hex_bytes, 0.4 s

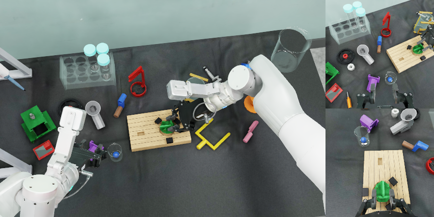R 28 1024 458, -70 71 -11, -15 0 99, 25. L -173 911 343, 20 70 68, 96 0 -28, 34. Camera 1083, 0 90 44, 100 0 0

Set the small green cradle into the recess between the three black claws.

7C77FF83E800800800FFF800800800800800800856
